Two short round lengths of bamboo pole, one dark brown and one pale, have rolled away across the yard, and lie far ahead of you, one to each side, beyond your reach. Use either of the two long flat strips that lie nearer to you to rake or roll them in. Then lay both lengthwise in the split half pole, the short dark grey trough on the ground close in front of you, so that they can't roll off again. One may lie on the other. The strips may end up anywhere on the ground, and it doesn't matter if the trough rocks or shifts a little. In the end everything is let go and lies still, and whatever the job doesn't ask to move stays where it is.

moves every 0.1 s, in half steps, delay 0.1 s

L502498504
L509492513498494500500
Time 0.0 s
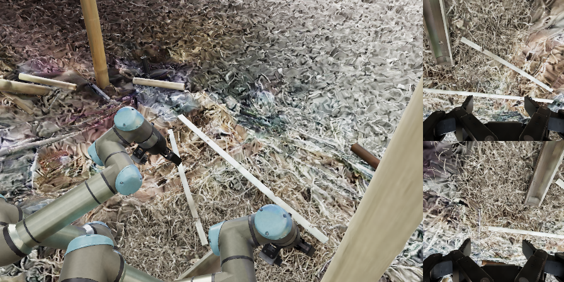C543 R559736395534586537425502567087 L463738481532588534427500568088

L521482532496488500500
L533472551492480501500
L545468570492476501500
L555468587490470501500
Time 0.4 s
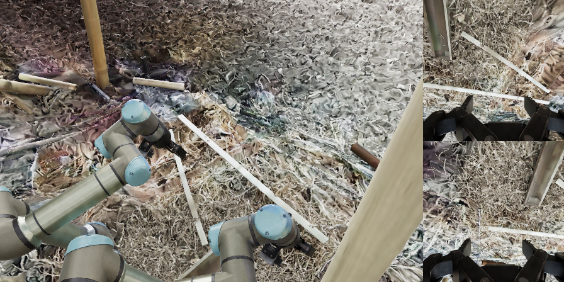C543 R559736395534586537425502567087 L467734487529589534421502562088

L563474608488466501500
L567482628486460501500
L571496648486456499500
L571512664486454501500
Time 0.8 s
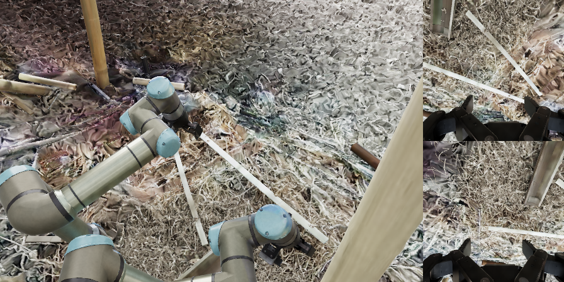C543 R559736395534586537425502567087 L479730507521592533410505543088

L565534680486452501500
L558556691484450502500
L544580699486448501500
L533602702486448501500
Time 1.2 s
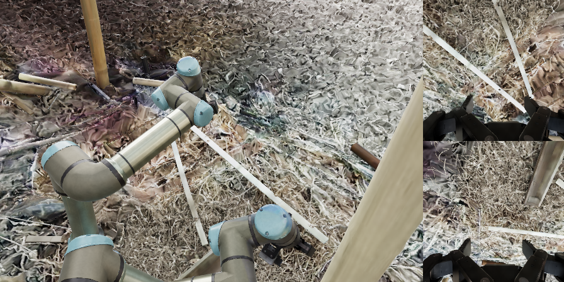C543 R559736395534586537425502567087 L491737540510595529401507512088

L514624700486448501500
L497640693486448501500
L482652681488450501500
L471660666490454501500
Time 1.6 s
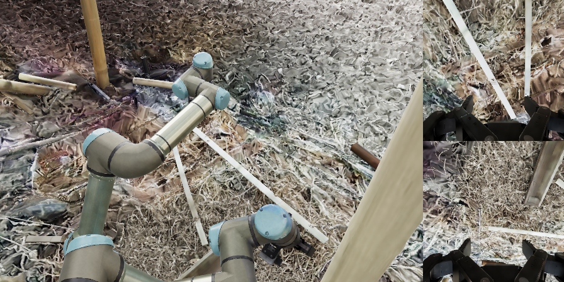C543 R559736395534586537425502567087 L493760576501598522402506479088

L457664649490456503500
L450660626490460503500
L446650604492464503500
L446634584494470501500
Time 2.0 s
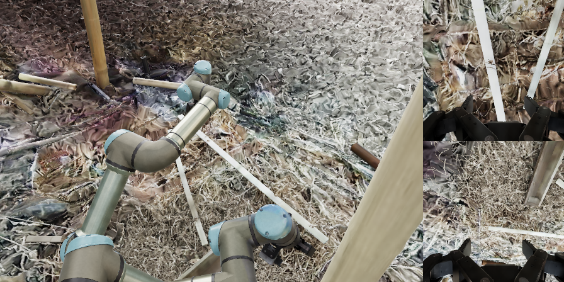C543 R559736395534586537425502567087 L486789602494599515412502453088

L452610565494476501500
L464582546496482500500
L477550526498488500500
L489522511
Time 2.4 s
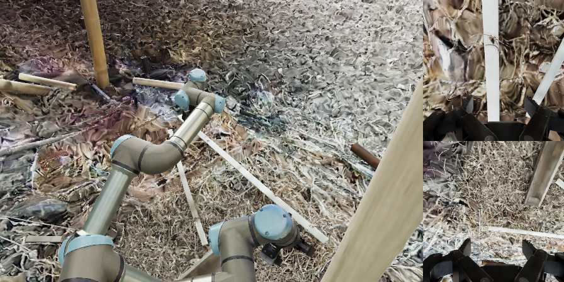C543 R559736395534586537425502567087 L478808613492599511419500441088

L496506504
hold
hold
hold
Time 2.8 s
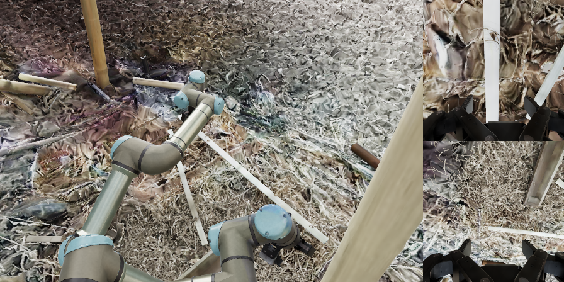C543 R559736395534586537425502567087 L477810614492599511420500440088

hold
L501518508502500504500
L500564520509500507500
L501604528515500513500
L500602522513500511500
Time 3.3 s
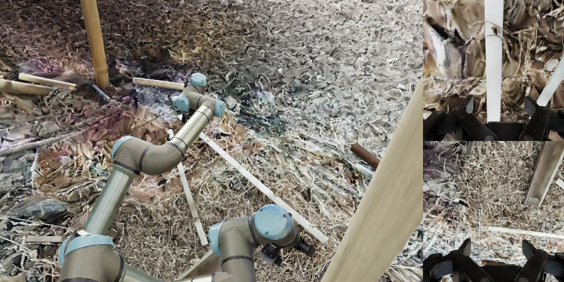C543 R559736395534586537425502567087 L477816616489598514420500440088

L501552510507500507500
L500518502
hold
hold
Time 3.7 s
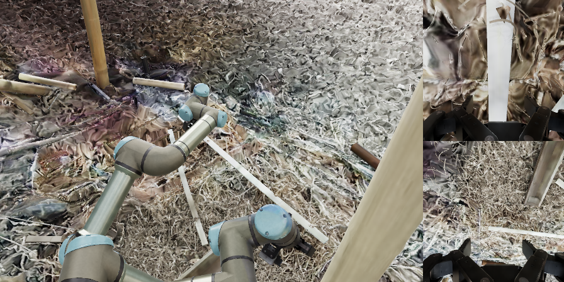C543 R559736395534586537425502567087 L477825618485597519420499440088

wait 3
L500502500500500500460
L500504500502500500460
L500506502502500500461
L500506500500500500477
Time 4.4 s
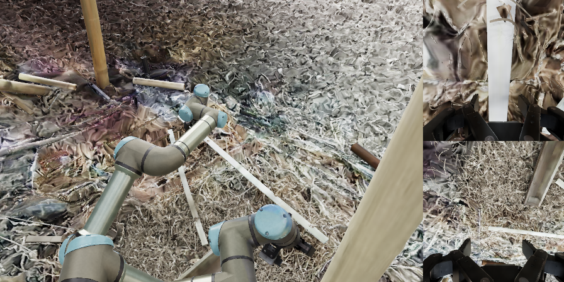C543 R559736395534586537425502567087 L477826618485597519420499440063

L500498502500500498492
L500504500
L498506502
L496506502
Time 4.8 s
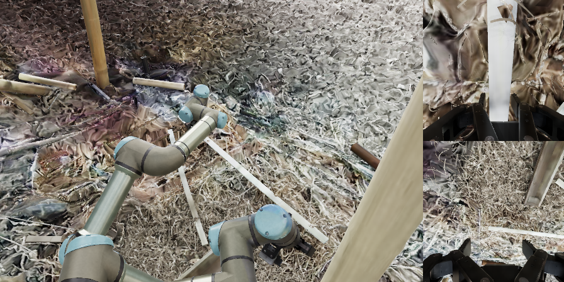C543 R559736395534586537425502567087 L477827618486597519420500440047

L496508502
L498506502
L498506500
L498506500
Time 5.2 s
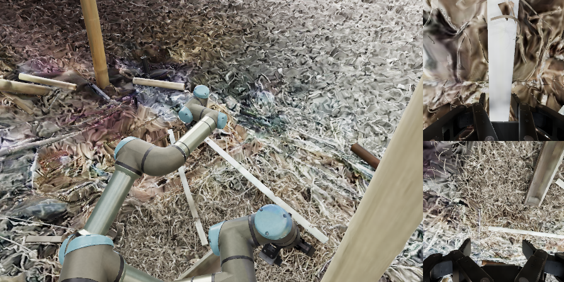C543 R559736395534586537425502567087 L477828619486597519420500440047

L498504500
hold
hold
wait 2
L498498500500500500460
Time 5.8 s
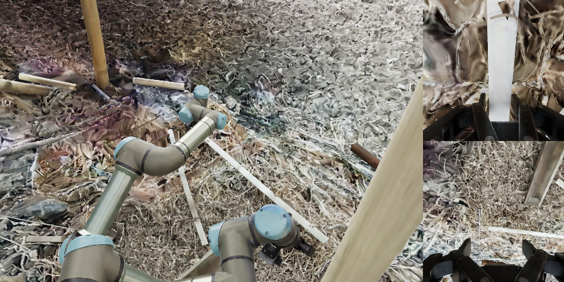C543 R559736395534586537425502567087 L477828619486597519420500440047

L500496500500500500460
L500496500500500500460
L500496500500500500468
L500496500500500500467
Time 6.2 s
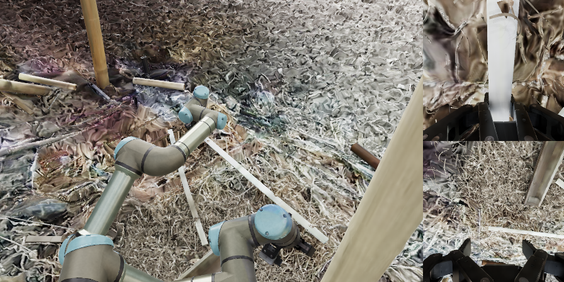C543 R559736395534586537425502567087 L477828618486597519420500440033

L500496500500500500467
L486454497498498496490
L473414493493496491490
L451390471482492482490
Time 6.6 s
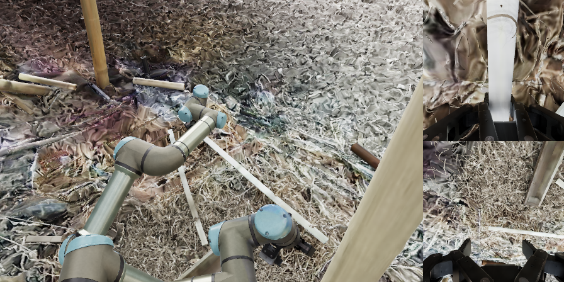C543 R559736395534586537425502567087 L476825618486598517421500439033

L441400450474490477490
L431410433469488473490
L433408432471488471490
L433410432471488471490
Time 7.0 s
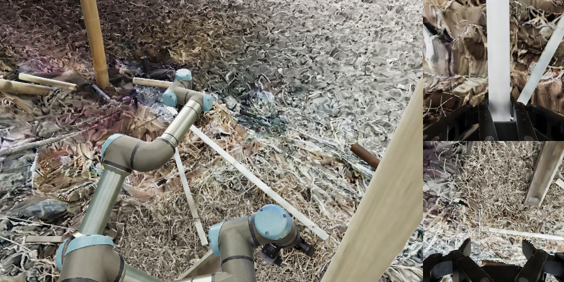C543 R559736395534586537425502567087 L465807609500600501425501434033

L435410432471488471490
L437410430471488471490
L438408428471488471490
L442408425473488471490
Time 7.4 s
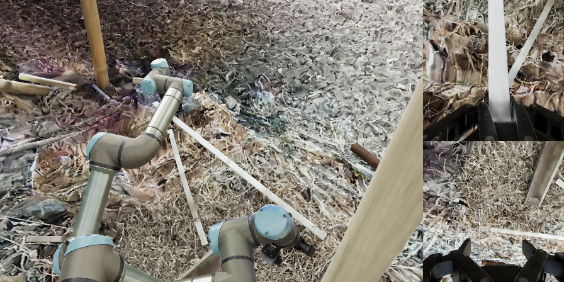C543 R559736395534586537425502567087 L453792596519597482430501428033

L448408423473488469490
L452408418475488468490
L453410416474488466490
L455408414477488468490
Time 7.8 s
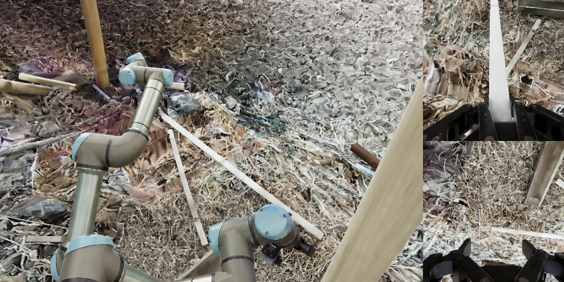C543 R559736395534586537425502567087 L443776582539586468436501423033

L457410414474488466490
L459410414474488466490
L459410414474488466490
L465422429481480472490
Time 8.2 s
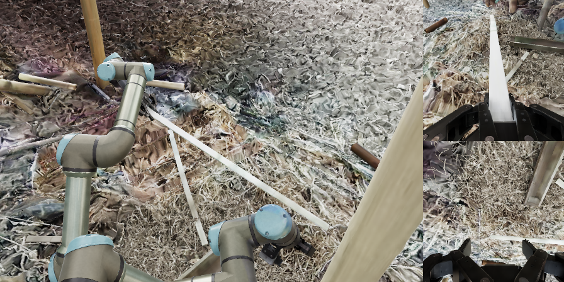C543 R559736395534586537425502567087 L435760566559570459443501418033

L471436449485474475490
L484460480492464485490
L490474499495458490490
L497488512498456498490
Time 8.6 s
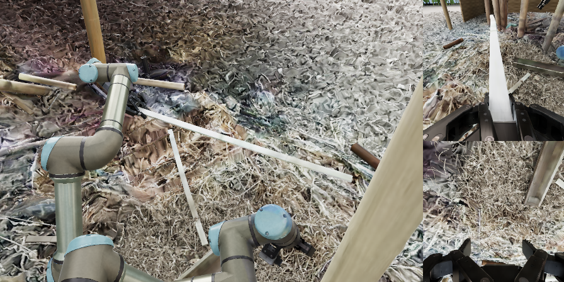C543 R559736395534586537425502567087 L431750558575557466458500409033

L498490516500456498490
L500492518500456498490
L498492518500454498490
L498492518500454498490
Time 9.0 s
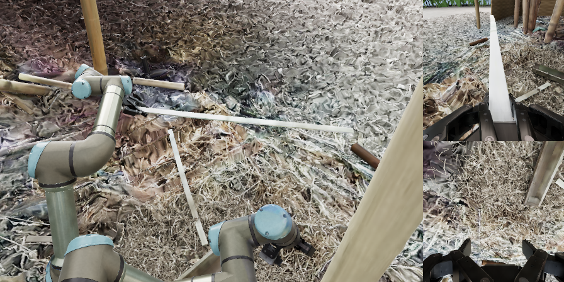C543 R559736395534586537425502567087 L430748562582556488485500401033

L498492518500456498490
L498492518500456498490
L498492518500456498490
L498494518500456498490
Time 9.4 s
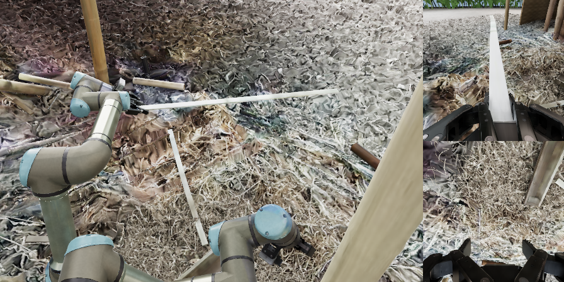C543 R559736395534586537425502567087 L430748565582556512514500401033

L500492516500456498490
L498492520500456498490
L498492524500456498490
L497496530500462498490
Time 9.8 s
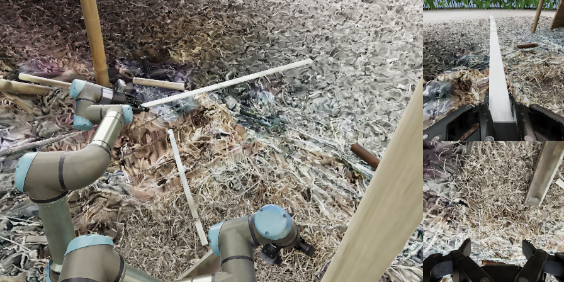C543 R559736395534586537425502567087 L429747569576555535541500409033

L497496530500468500490
L495498533502472500490
L498498520502482500490
L498498522500482500490
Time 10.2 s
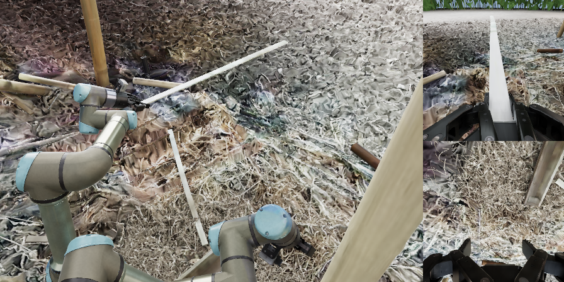C543 R559736395534586537425502567087 L428746575568554550559500419033

L498496524500478500490
L497496534500472500490
L498498522502480500490
L498498522500482500490
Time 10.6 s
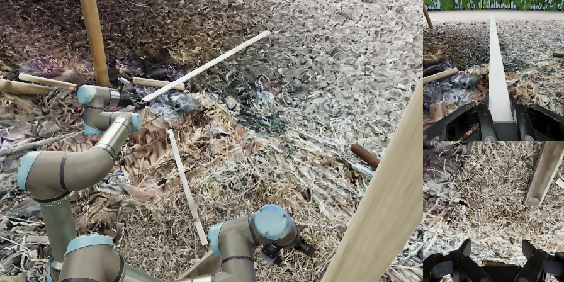C543 R559736395534586537425502567087 L427746580560554559570500428033

L498498524500478500490
L497496532500472498490
L498498522502480500490
L496498522502482500490
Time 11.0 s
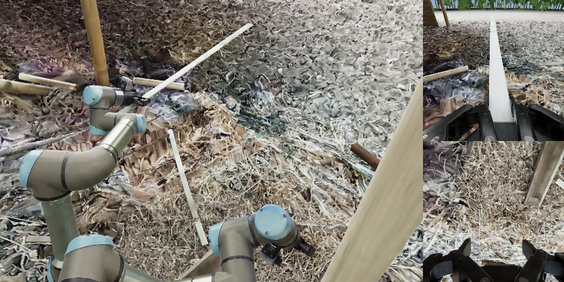C543 R559736395534586537425502567087 L426746584551554567579500439033

L496500524500480500490
L495498533500472498490
L498496522500480500490
L498498522502482500490
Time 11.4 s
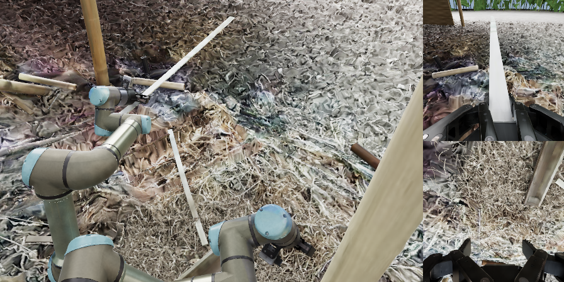C543 R559736395534586537425502567087 L425746589542554573587500450033

L498498522502482500490
L499496528502476498490
L498498524500480500490
L498496522500482500490
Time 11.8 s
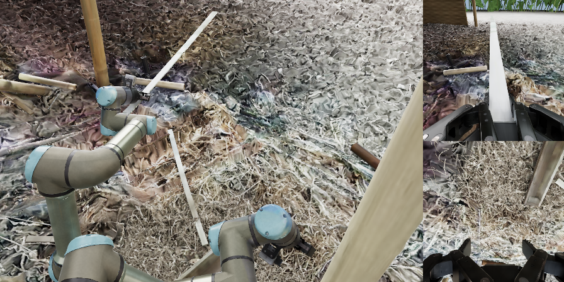C543 R559736395534586537425502567087 L425746593532553578592500462033

L498496520500484500490
L500498520500484500490
L500500518500486500490
L500498516502488500490
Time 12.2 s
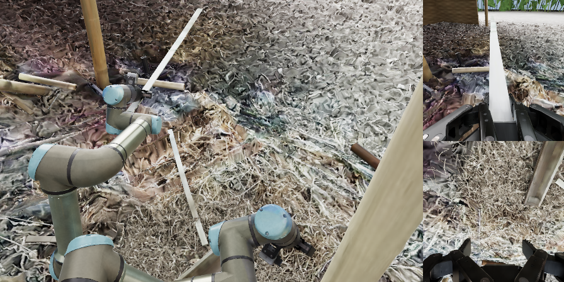C543 R559736395534586537425502567087 L424746597524554581596500472033

L499498514502488498490
L499498510502490500490
L501498510500492500490
L501498510500492500490
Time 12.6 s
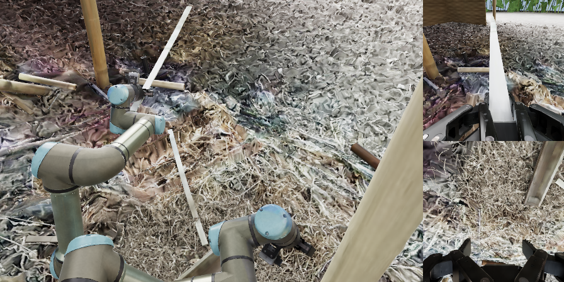C543 R559736395534586537425502567087 L423746599518553583598500479033

L501498510500492498490
L501498508500492500490
L501498508
L501498508500494500490
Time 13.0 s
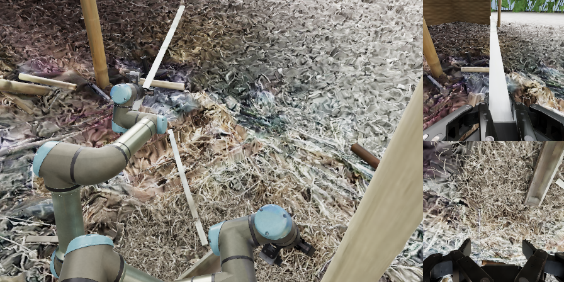C543 R559736395534586537425502567087 L423746601514553583599500483033

L501498508
L501498506500494500490
L501498506
L501498506500494500490
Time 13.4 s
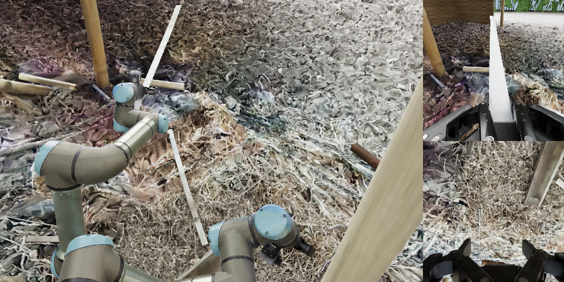C543 R559736395534586537425502567087 L423746602511553584599500486033

L501498506
L501498506502494500490
L501500506
L501498508502494500490
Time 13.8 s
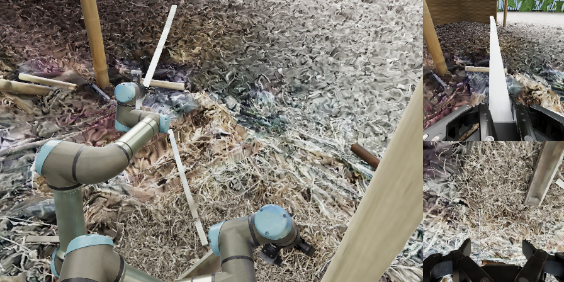C543 R559736395534586537425502567087 L423745603509553584599500489033

L501500506
L503496506500494500490
L502498504
hold
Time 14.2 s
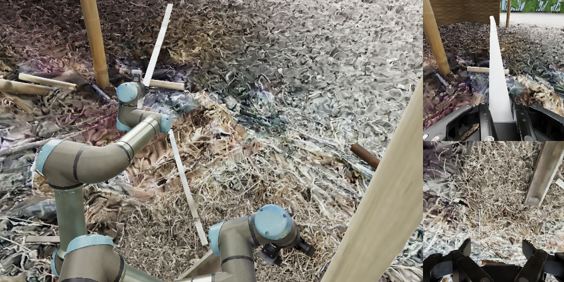C543 R559736395534586537425502567087 L422745604506553585600500492033

hold
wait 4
L501502508
L503510532
L505520568
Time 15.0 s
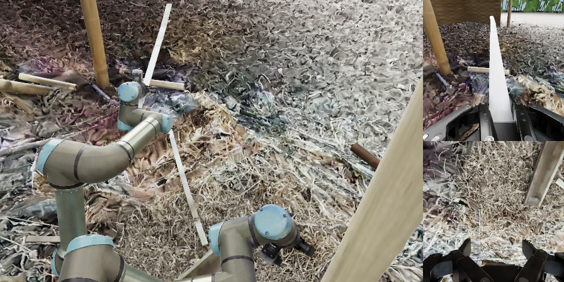C543 R559736395534586537425502567087 L423746605506553585600500493033

L502536602498502500490
L499554629
L495572645
L491590654498502500490
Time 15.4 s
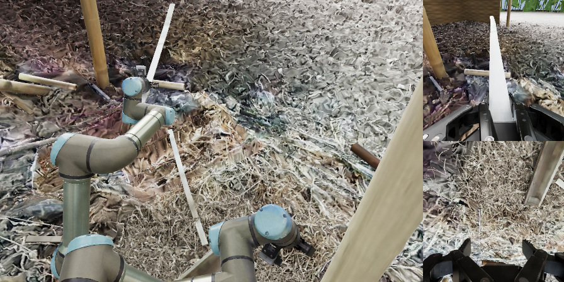C543 R559736395534586537425502567087 L424752624507553584600500492033

L485606650
L478622643
L471630628498502500490
L467632610
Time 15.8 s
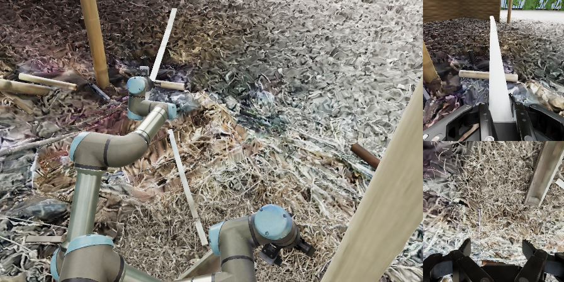C543 R559736395534586537425502567087 L422772651508554584600500491033

L467624588
L469610568498502500490
L473586547
L481556528
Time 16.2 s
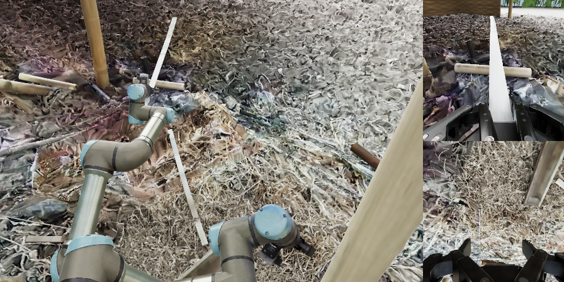C543 R559736395534586537425502567087 L416793666509555583599500489033

L491524511
L496506502
hold
hold
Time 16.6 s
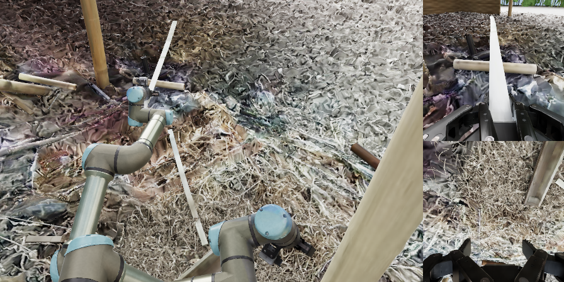C543 R559736395534586537425502567087 L415798669509555583599500489033

L496502498
L496502498
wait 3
L499510488490500501490
L496540458470500503490
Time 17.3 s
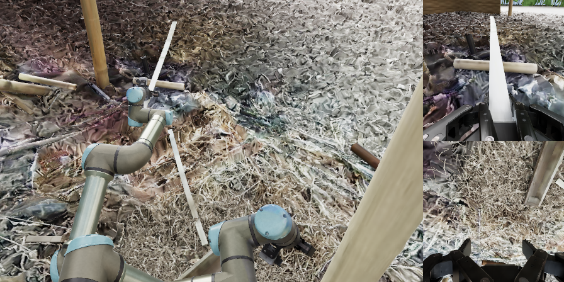C543 R559736395534586537425502567087 L415799669509556582599500489033

L495564426452500505490
L494558424456500504490
L498526458476500502490
L501510488492500501490
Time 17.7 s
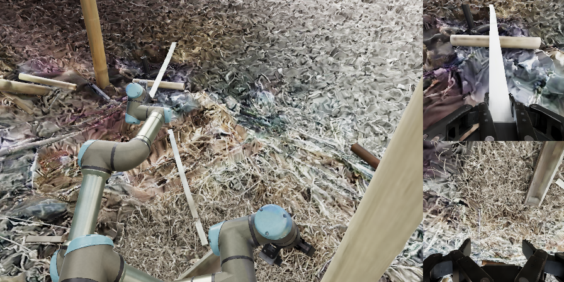C543 R559736395534586537425502567087 L413807658508574567599500489033

hold
L502506500
L502506500
L502506500
L502506500
L502504498
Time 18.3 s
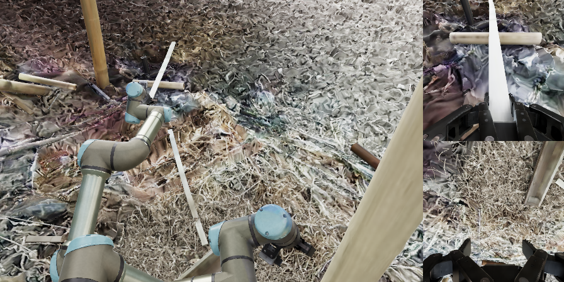C543 R559736395534586537425502567087 L413808657507575566599500489033

hold
L499500494
L498492484498500500490
L499484466496500500490
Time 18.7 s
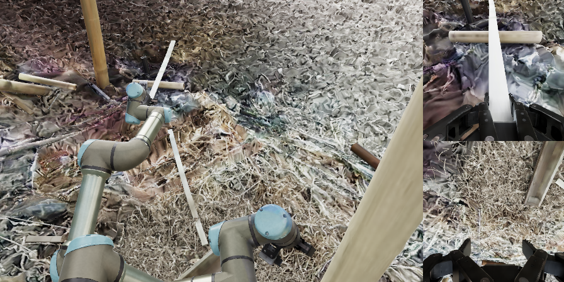C543 R559736395534586537425502567087 L413809657507575565599500489033

L498474444492500501490
L496470422490500501490
L494468402488500501490
L492470382488500501490
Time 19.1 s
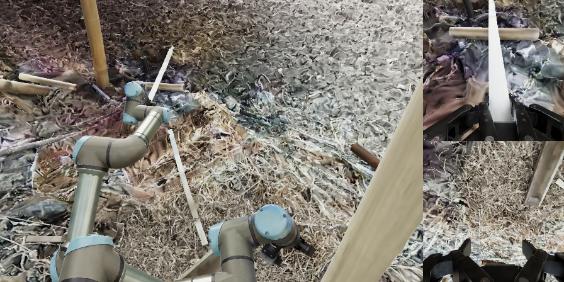C543 R559736395534586537425502567087 L413806646507579561599500489033

L490472362486500501490
L484474343484500502490
L481480331484500502490
L480490319484500502490
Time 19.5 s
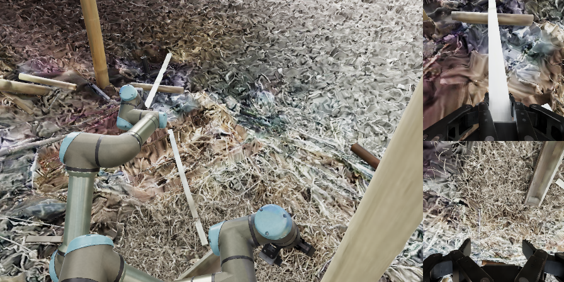C543 R559736395534586537425502567087 L410802620506585553599500489033

L479496315484500502490
L479504313484500502490
L477512317486500501490
L479518329488500501490
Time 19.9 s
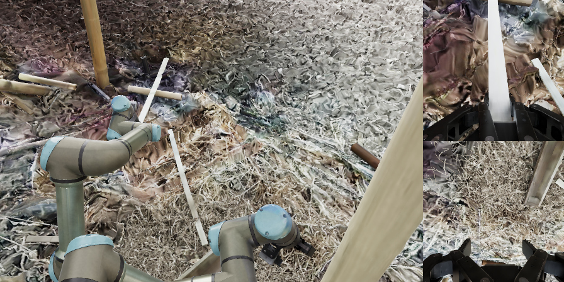C543 R559736395534586537425502567087 L406802586505590544599500489033

L479518347488500501490
L483516373490500501490
L486514403492500501490
L492510441
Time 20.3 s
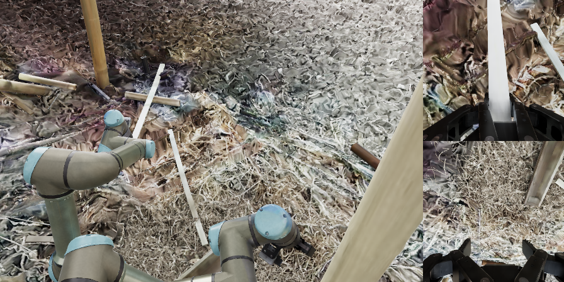C543 R559736395534586537425502567087 L403806560504593537599500489033

L496502476
L499500494
hold
hold
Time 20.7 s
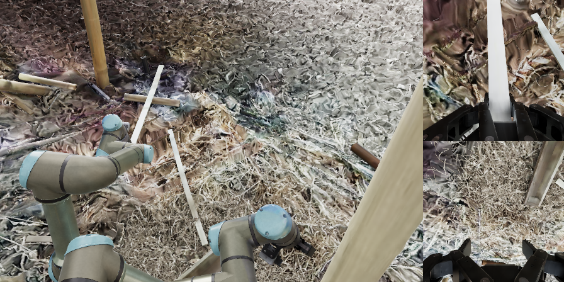C543 R559736395534586537425502567087 L402807554504593536599500489033

hold
L500488500516500498490
L500480502530500497490
L500472502542500496490
L500472502542500496490
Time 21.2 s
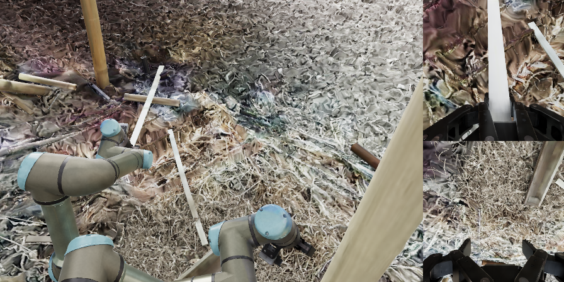C543 R559736395534586537425502567087 L402805555505588547599500489033

L500472500542500496490
L500472502540500496490
L500472502540502496490
L500474502540502496490
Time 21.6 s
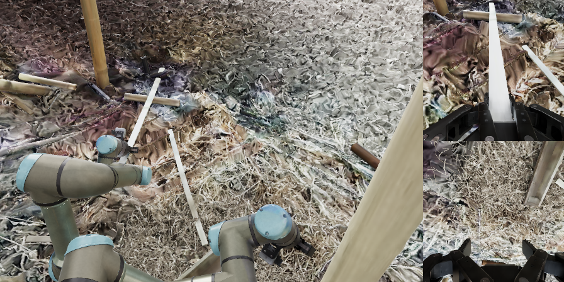C543 R559736395534586537425502567087 L402800555507573568599500489033

L501456510540500496490
L502438518538500496490
L503412532526500497490
L504402538512500499490
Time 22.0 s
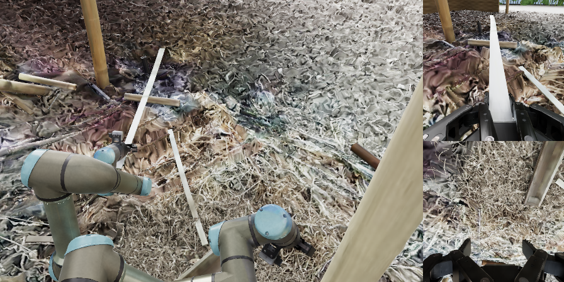C543 R559736395534586537425502567087 L403791557509554583599500489033

L503426530
L499466512
hold
hold
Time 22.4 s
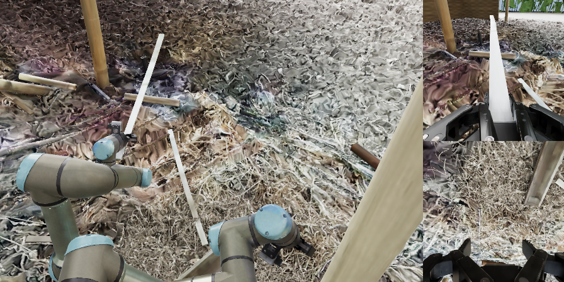C543 R559736395534586537425502567087 L403780562510552585599500489033

hold
L499498510
L504500542
L511502587
L515508629498500500490
L516516657496500500490
L514528676
